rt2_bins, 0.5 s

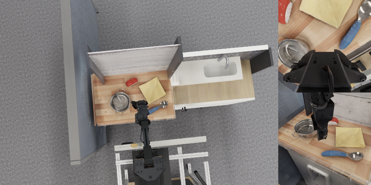R 248 22 70, 5 10 -99, -65 -75 -11, 37. Camera 184 21 1293, 11 -1 -99, -9 -100 0

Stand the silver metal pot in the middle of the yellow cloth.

0 133 152 114 133 121 169 65
